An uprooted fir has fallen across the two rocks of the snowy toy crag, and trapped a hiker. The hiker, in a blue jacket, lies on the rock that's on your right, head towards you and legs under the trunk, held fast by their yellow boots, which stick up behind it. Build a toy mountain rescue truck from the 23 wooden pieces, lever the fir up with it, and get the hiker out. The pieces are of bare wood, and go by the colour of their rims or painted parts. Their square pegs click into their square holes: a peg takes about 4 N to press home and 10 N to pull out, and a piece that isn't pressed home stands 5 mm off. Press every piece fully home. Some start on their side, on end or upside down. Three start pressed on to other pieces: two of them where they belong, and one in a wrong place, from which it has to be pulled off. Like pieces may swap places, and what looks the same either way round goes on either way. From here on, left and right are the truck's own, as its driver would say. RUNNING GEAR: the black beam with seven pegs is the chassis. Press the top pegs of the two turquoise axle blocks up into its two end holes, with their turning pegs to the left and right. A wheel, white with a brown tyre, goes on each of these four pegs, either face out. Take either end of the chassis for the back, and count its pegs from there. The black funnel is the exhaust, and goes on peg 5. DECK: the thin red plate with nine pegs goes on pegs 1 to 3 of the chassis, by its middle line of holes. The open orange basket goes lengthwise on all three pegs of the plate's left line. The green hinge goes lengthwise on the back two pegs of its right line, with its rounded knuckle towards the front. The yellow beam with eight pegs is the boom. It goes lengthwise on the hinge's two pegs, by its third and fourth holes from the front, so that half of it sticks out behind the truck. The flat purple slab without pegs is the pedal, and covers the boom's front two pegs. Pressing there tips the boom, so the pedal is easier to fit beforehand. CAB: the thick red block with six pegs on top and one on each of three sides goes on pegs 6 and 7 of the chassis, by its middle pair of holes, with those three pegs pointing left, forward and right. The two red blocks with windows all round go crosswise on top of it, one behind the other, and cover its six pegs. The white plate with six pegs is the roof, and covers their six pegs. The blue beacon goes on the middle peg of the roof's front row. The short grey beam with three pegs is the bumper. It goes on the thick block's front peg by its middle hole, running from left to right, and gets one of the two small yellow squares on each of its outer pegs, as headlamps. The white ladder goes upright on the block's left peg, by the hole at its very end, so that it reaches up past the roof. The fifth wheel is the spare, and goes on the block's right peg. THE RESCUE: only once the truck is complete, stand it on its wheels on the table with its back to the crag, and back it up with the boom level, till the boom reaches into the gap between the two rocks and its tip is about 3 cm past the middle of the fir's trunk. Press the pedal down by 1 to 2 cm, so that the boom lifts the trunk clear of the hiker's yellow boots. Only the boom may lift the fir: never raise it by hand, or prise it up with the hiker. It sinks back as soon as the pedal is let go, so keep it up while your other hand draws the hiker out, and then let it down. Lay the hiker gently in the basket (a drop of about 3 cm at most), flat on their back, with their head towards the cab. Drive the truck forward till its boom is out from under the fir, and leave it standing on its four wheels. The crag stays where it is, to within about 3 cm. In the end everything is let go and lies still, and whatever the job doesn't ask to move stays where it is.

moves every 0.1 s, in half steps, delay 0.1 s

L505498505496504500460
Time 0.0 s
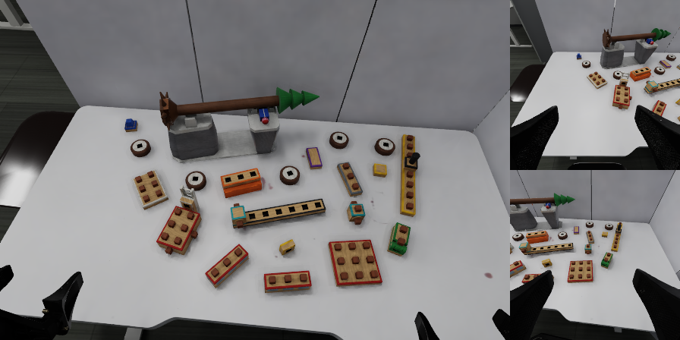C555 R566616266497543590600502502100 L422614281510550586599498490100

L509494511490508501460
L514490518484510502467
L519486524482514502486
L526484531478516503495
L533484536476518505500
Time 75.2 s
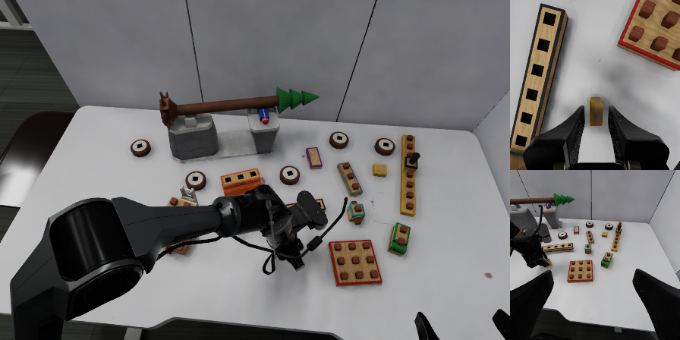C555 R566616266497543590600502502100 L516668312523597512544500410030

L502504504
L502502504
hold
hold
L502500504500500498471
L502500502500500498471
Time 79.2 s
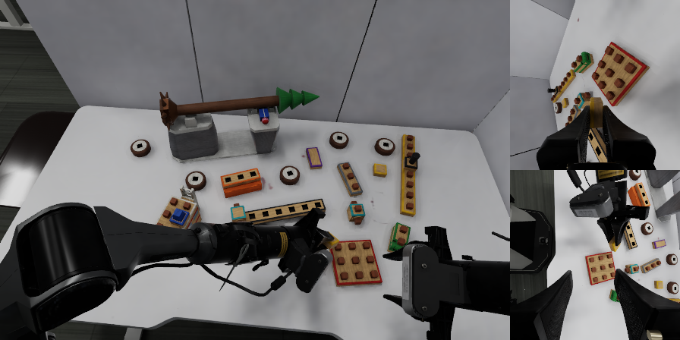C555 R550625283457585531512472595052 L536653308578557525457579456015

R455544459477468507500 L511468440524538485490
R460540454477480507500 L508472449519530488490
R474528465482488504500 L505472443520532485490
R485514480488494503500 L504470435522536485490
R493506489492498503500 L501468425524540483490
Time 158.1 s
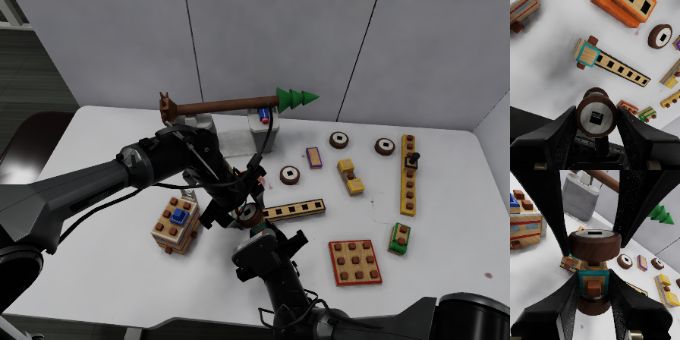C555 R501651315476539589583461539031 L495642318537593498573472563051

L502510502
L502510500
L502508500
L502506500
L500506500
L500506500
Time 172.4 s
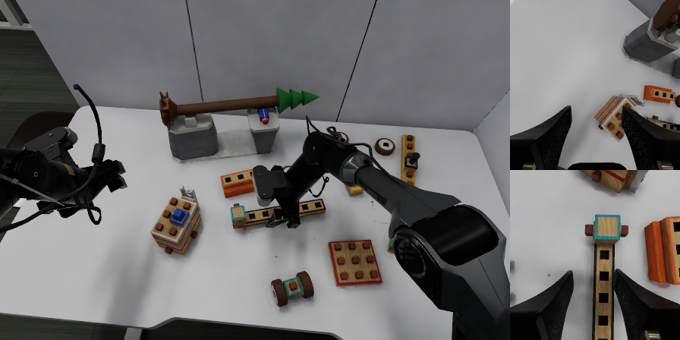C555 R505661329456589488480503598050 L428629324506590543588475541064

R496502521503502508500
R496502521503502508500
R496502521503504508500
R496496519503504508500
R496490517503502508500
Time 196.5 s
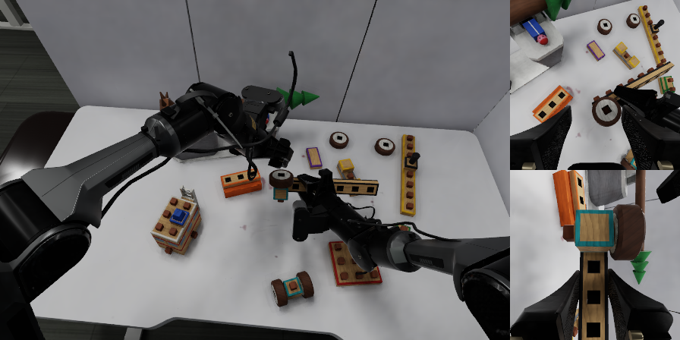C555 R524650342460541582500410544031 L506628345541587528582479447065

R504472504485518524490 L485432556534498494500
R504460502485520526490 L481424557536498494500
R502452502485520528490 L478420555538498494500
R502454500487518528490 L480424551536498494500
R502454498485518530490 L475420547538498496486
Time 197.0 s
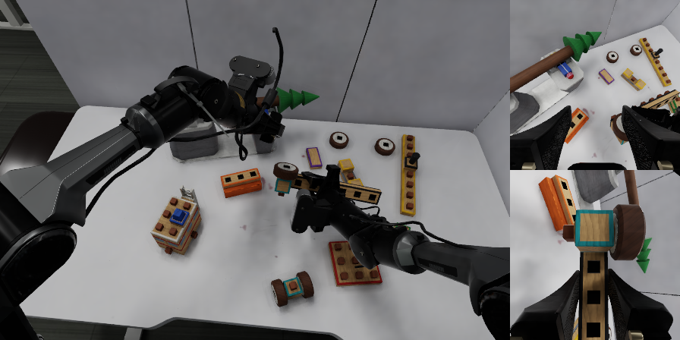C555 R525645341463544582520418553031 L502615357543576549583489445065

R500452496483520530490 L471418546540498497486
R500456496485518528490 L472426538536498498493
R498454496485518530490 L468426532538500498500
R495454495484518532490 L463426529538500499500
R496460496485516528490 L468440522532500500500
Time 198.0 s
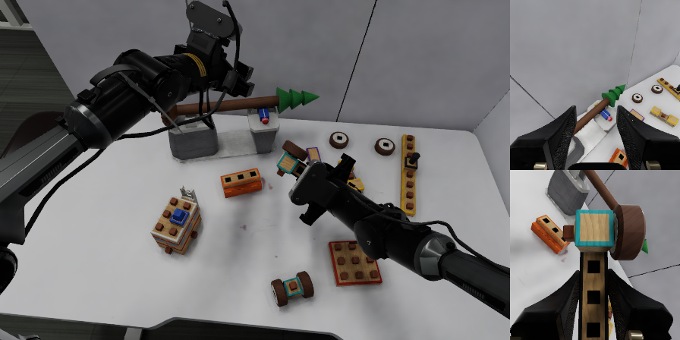C555 R524634337464550579556444561031 L490589367543546578582515445051

R483454490476520539490 L457436479547506507500
R481452490475520541490 L456434469549508506500
R478452488475520541490 L460442454549512506500
R476454487475518541490 L463448444547514507500
R474454487475518541490 L468458431547516508500
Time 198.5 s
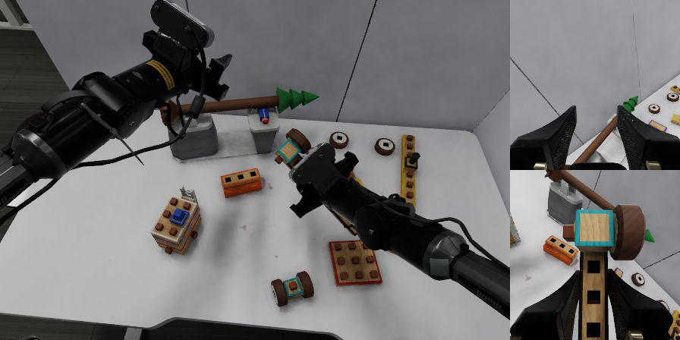C555 R521627335462554575574469560031 L481578362546523586578535449051

R474456487474516539490 L469466423545516509500
R481464490481512530490 L481478444533512506500
R481466490483512526490 L483486442529512505500
R479464490483510528490 L482494430529514507500
R479464490483510526490 L484498429529514507500
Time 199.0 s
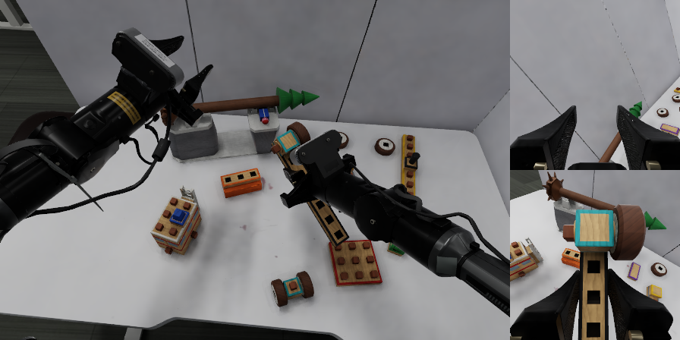C555 R516623333458557571584496554031 L475573349554503584571552452051

R479462490485508524490 L485502423527514505500
R477462489483510526490 L486508419525516503500
R477462489483508526490 L486514415525516505500
R483468492488506520490 L493508438519512504500
R481470490488506518490 L493514440516512502500
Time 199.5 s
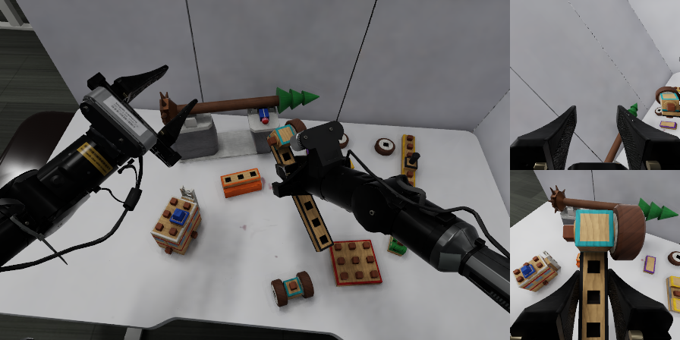C555 R512618331453559566587516547031 L471574332563491577563564456051

R478468486484506522490 L492522432516512502500
R474464485481508524490 L491530421519514504500
R481470490488504518490 L495522440514512502500
R478468488486506520490 L495524440512512503500
R476468487484504520490 L496530434512512501500
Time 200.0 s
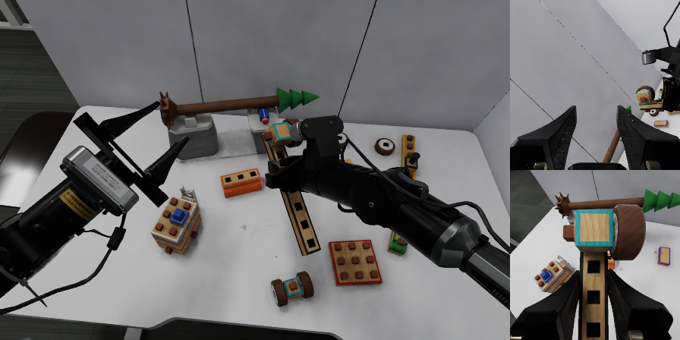C555 R508615329450560562586531540031 L470579319569484571558570459051

R474466483481506524490 L495538422514514502500
R478472486484504520490 L497528442510510501500
R478474484484504518490 L497528442510512501500
R474470483482504520490 L498534436510514501500
R470468481479506523490 L499542424512516501500
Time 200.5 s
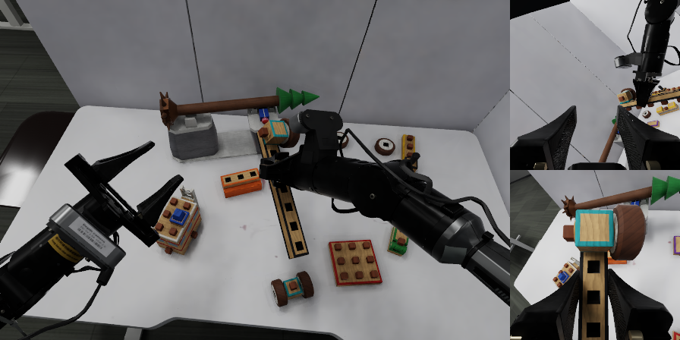C555 R504611327445561557583545532031 L469585306575480563553575461051

R476474487484504518490 L499532444508512499500
R470474481478504521490 L507528455506510499500
R463472476471504526490 L515524458506512499500
R452468469463506531490 L513522470504508500500
R450470468459506531490 L506510483
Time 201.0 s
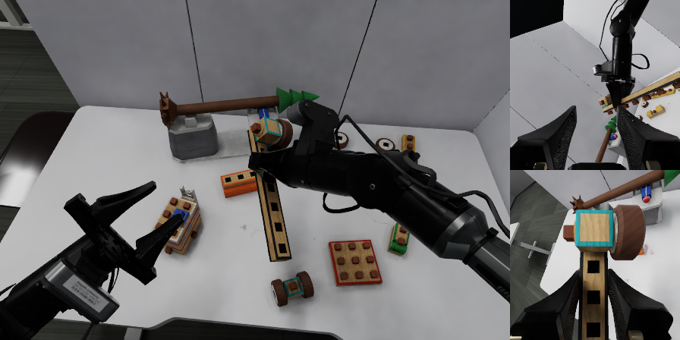C555 R498606323438560551576562519031 L470591295580477555549578462051

R448472466457504529490 L499502494
R447472464455504527490
R445474462455504526490
R445476460455504526490
R445476460452502524490
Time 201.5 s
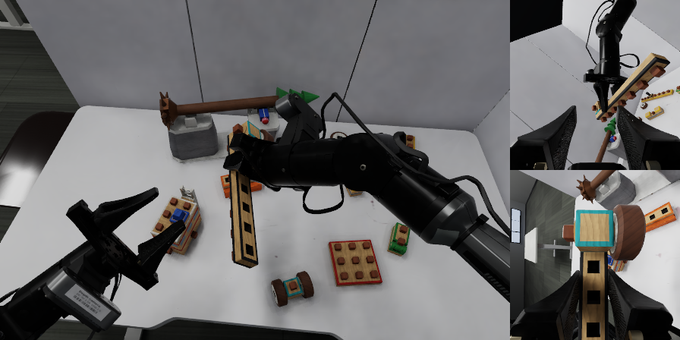C555 R489602318430561538565576497031 L470591295580476555549578462051

R447476460454502522490
R460482468468500516490
R466484470471498513490
R468484472473498511490
R470482471473498511490
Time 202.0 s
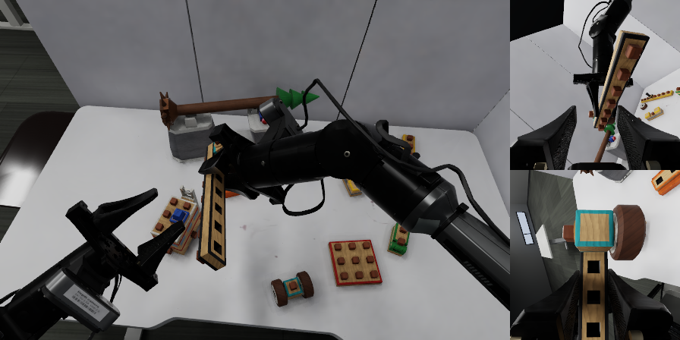C555 R481598312424561524555579475031 L470591294580476555550578461051

R475484475477498509490
R477486479481498508490
R480486480483498508490
R482486480485496508490
R481486478485496506490
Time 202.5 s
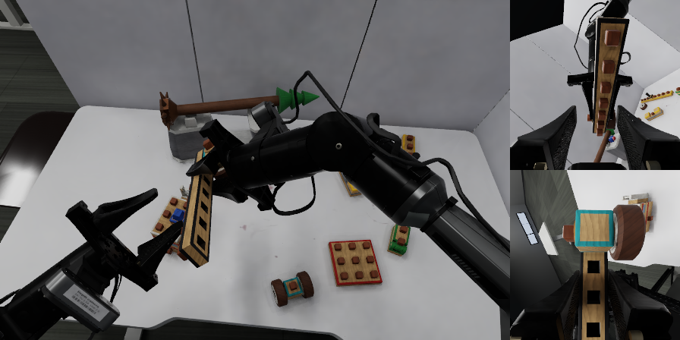C555 R477597310422560518552578465031 L470591294580476555550577461051

R481486478485496506490
R484488480487496506490
R488490485491496505490
R493492489495496505490
R495492491496498502490
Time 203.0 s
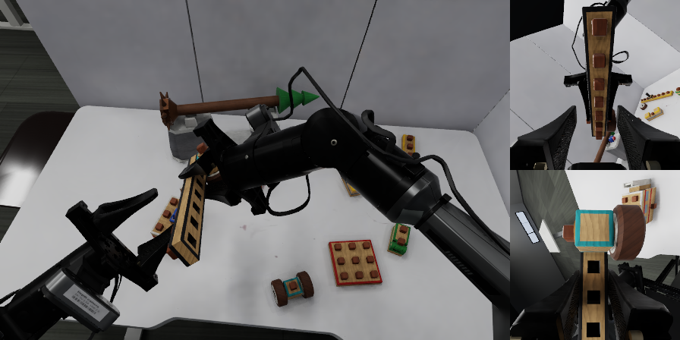C555 R475596308421559514550577460031 L470591294580476555550577461051

R495492493
R495492493
R495494493
R497496494
hold
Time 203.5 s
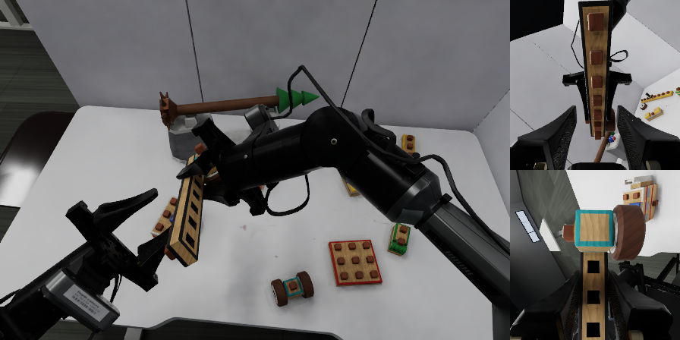C555 R475595307420559513550576459031 L470591294580476555550577461051

hold
hold
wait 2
L513496509500500500494
L524492515500502498494
L527490523
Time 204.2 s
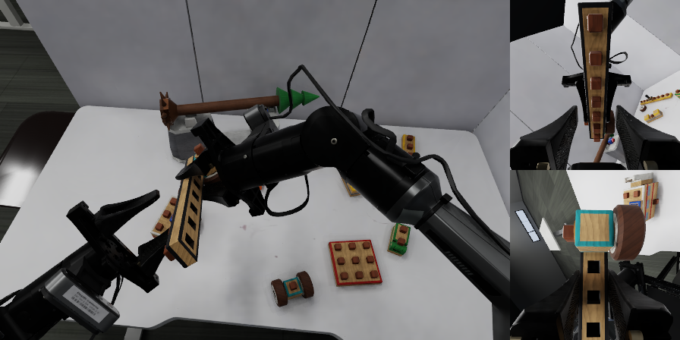C555 R475595306420559512550576459031 L471591294580475554550577460047

L521490524
L518490520
L518492518
L518492516
L516492516
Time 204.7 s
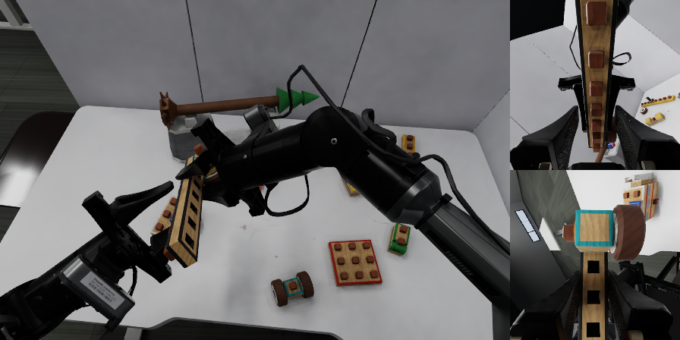C555 R475595306420559512550576459031 L475589297580475554551576460046

L516496516
L516496516
L512498513
L509498511
L507500509
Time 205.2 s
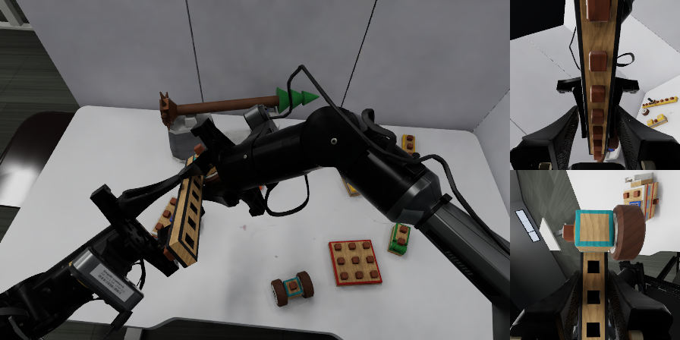C555 R475595306420559512550576459031 L477588298580475554551576460046

L505498507
L505498507502498502460
L505498507502498502460
L503498506500500502470
L503498506500500502470
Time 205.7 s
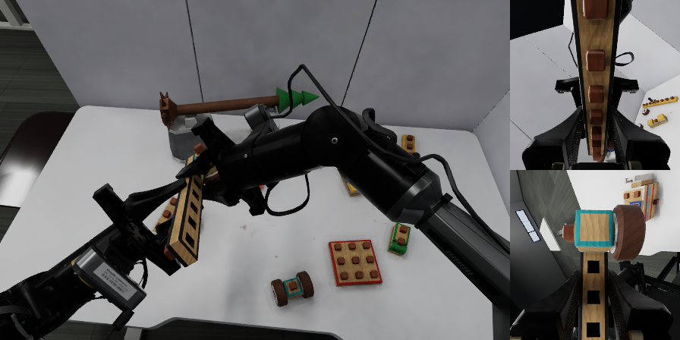C555 R475595307420559513550577459031 L478588299580475554551576460031

L502498504500500502470
hold
R498502498
R498502498
R498504496
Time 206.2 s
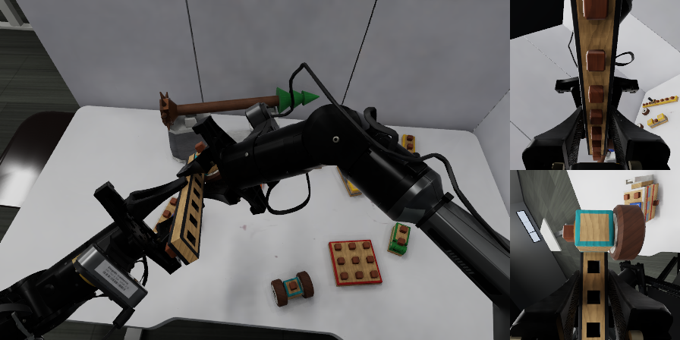C555 R475594307420559513549577459031 L478588299580475554550577460031

R498504496
R498502496
R498504496
R498502496
R498502496
R498502496
R498502498
R498502498
hold
L500500502500500500514
L502498504500500500507
L505498507
R509500511 L503504510
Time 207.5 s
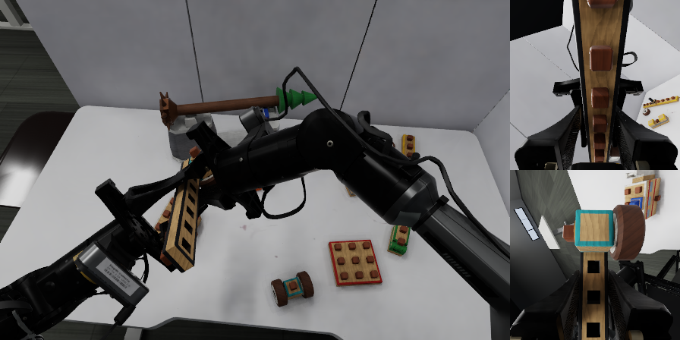C555 R473595305420559511550576460031 L479587300581475553550577461038

R509498511 L501506508
R507498509 L498504504
R505496505 L496504502
R504496504 L496504502
R502496504 L496502502
R502496502 L496504500
L496504500498498498463
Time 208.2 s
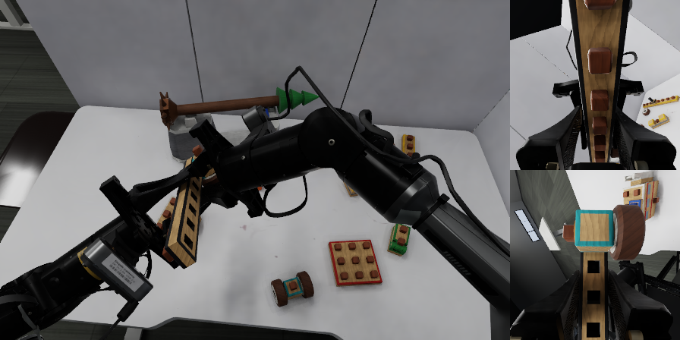C555 R474595306420559512550576459031 L479588301581476553549578461038

L496504500500498498463
L494500501500498498470
L496500500500498498470
L496500500498498498470
L496502502
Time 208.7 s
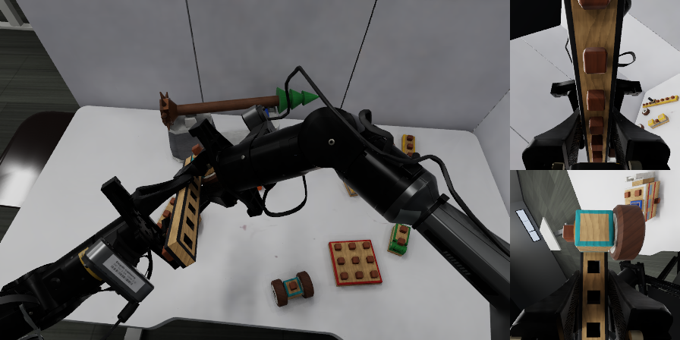C555 R474595306420558512550577459031 L480588300581476553549578461031

L496502502
L496502502
L498502502
L498504504
L498504504
L498502502
hold
L498502502
L498504504
L498504504
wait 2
R500498500500500500514
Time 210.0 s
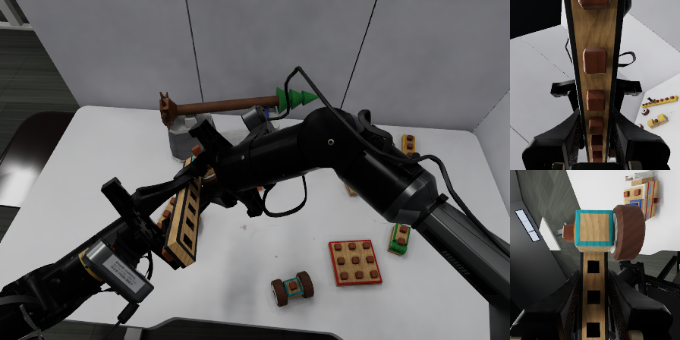C555 R474595306420559512550576459031 L480588300581476553549577460031

R500498500500498502514
R502498500500500502512
L509492489506504501490
R496504500 L512488484508506501490
R494508501 L511490487508506501490
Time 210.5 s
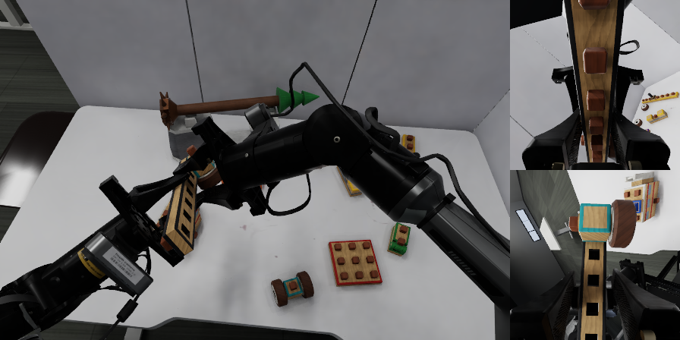C555 R475594306420558512550577459044 L478590303579478557551576459031

R494508501 L509490489508504499490
R514496500 L495498495506504499490
R534482498500502498500 L482508498506502499490
R549492522505504493500 L468522504
R556506546511508487500 L462532504
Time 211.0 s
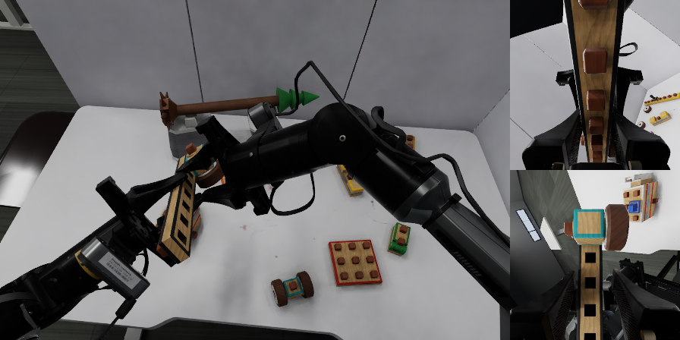C555 R477593306420558512549577459044 L477589302580475555551577462031

R546516549512508486500 L470526502498504500490
R541528558514506484500 L479496496
R536536566516506482500 L485468496
R537546576518508480500 L488450497
R527538561514506484500 L490454497
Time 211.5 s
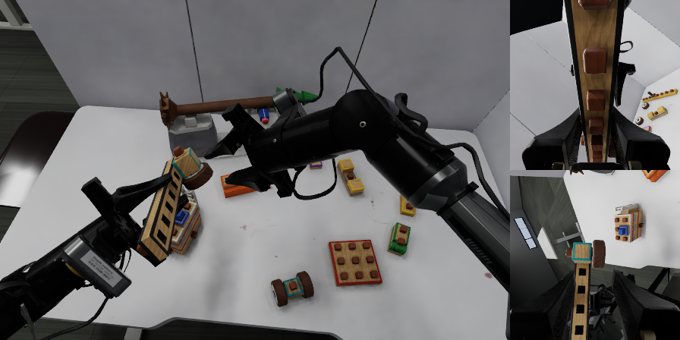C555 R486597317426564521555575463044 L471589303581476554549577460031

R530536563514506484500 L494476499
R534538568516506482500 L496492500
R539544578518508480500 L496496502
R531536561514506484500 L494494503
R535536560514506482500 L496494502
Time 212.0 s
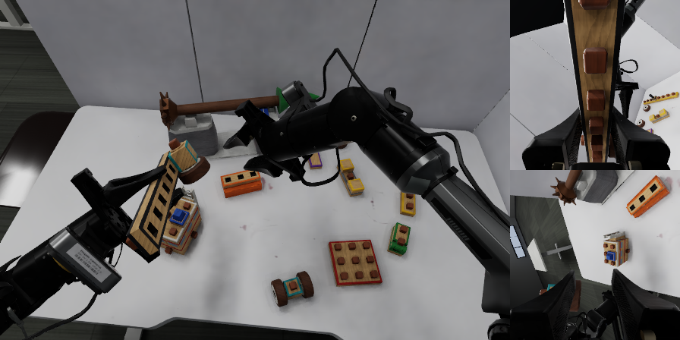C555 R491604327433569529561573467044 L471586302581477554549577459031

R540538564516506480500 L496494502
R547544573518506478500 L498498500
R537534560514504482500
R539536558514504482526
R544538561516504480526
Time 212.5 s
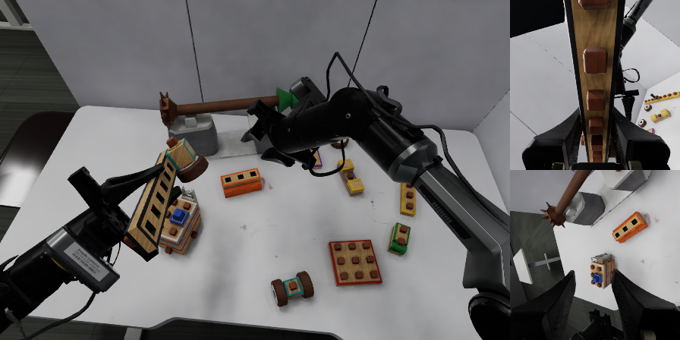C555 R498612338442573536568568471051 L470586303581476554550577460031

R551544571518504478513
R543534555514504482500
R545534555512502480500
R549536557514502478500
R558544566515502476500
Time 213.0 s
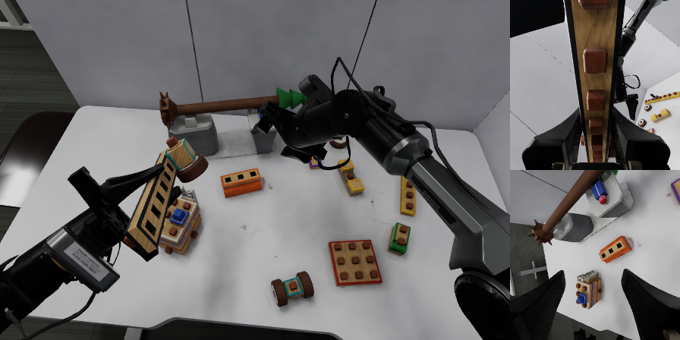C555 R506619347451576543575562476070 L470586303581476554550577460031

R544536551512502480500
R546534551512500480500
R553536554514500478500
R562542561515500474500
R550532548512500478500
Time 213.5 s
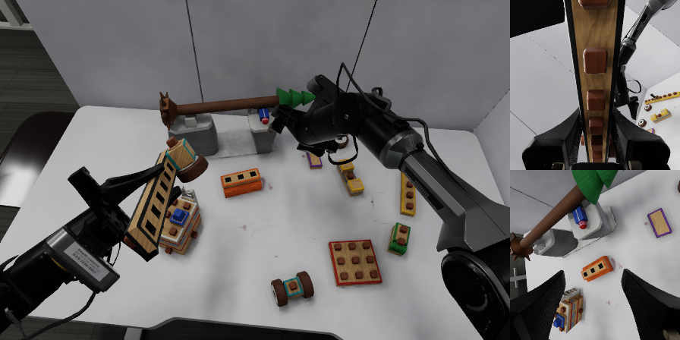C555 R515627357461579548582553480070 L470586303581476554550577460031

R550534546512498478500
R554536548513498476500
R565542555515498474500
R552532544512498478500
R553534542510496479500
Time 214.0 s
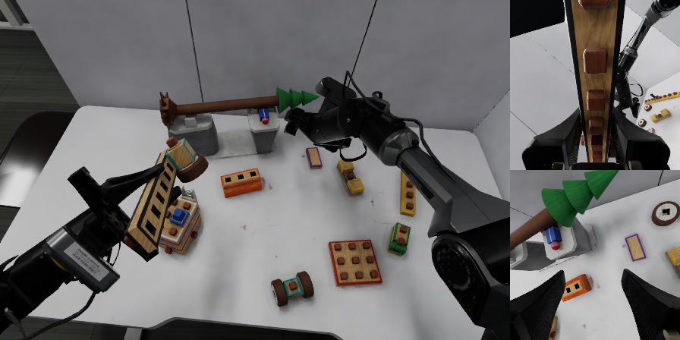C555 R526636366473580553590541485070 L470586303581476554550577460031

R558538546509496475500
R568542550511496473500
R555532540510498479500
R557532538510496479500
R559536541509494475500
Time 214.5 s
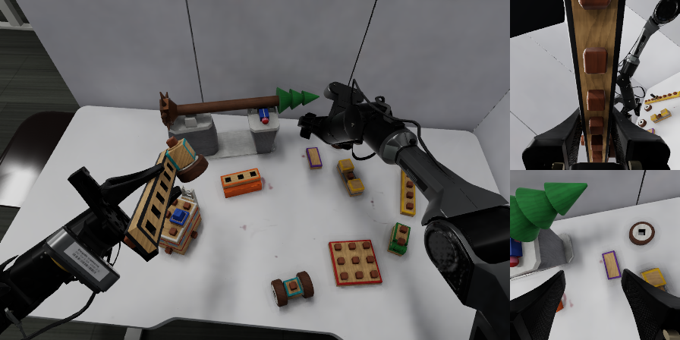C555 R536644372481581555595530488070 L470586303581476554550577460031

R568544544509492471500
R555534536507494477500
R556534534507494477500
R559536535507492477500
R561538537507492475500
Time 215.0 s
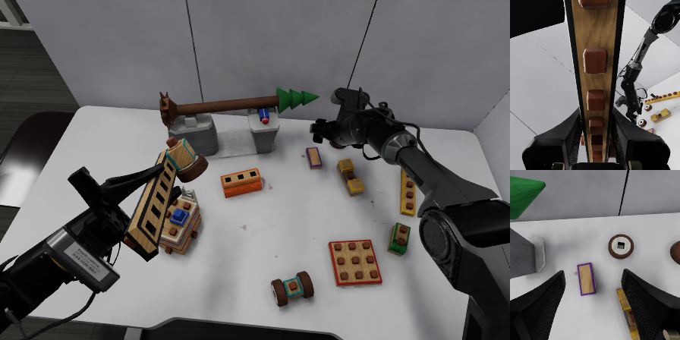C555 R547652378491581558599514495070 L470586303581476554550577460031

R556534532507494477500
R542532529506496483500
R528526531505496487500
R519524528505496491500
R517520524503496494500
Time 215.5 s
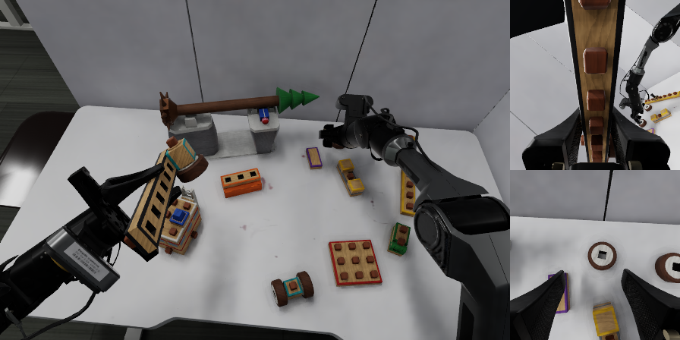C555 R554660383497581559600505498070 L470586303581476554550577460031

R516518520503498494500
R516514520503498494500
R514512518504500496500
R514512518503500494500
R514512518503500494500
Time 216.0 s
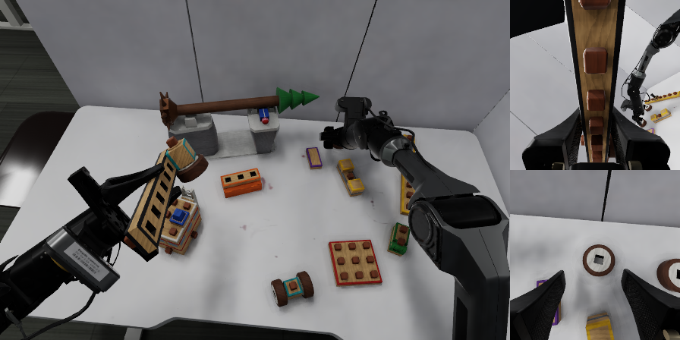C555 R555663385498581559600503500070 L470586303581476554550577460031

R514508516
R511504511
R511500509
R509498509
R509498507
R509500507
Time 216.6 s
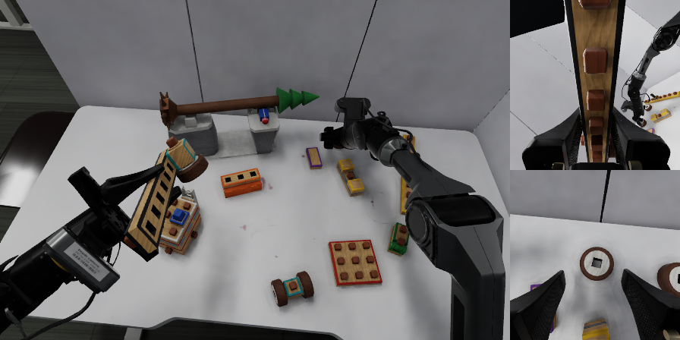C555 R556664386499580559600502500070 L470586303581476554550577460031

R509502505
R505500505
hold
hold
hold
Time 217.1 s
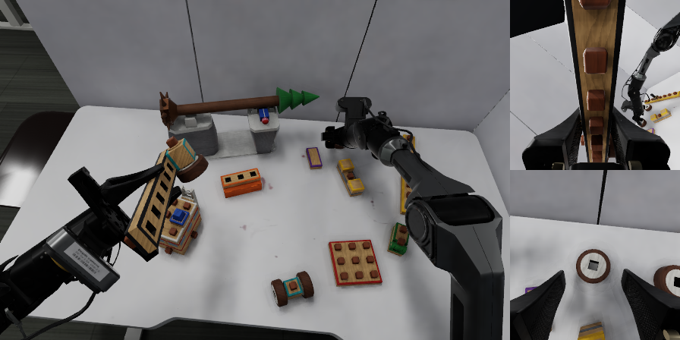C555 R557664387500580560600500500070 L470586303581476554550577460031

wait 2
R499512508500496500495
R500520514500494500495
R500524518
R499522512
R497518510
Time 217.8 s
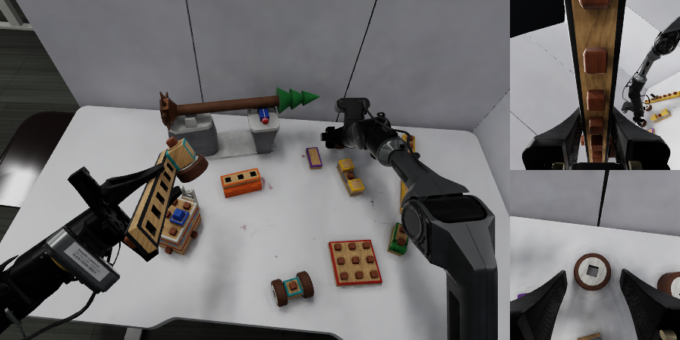C555 R558667389499580561600500502066 L470586303581476554550577460031

R497514508
R497514508
R498514504
R498514502
R498514502
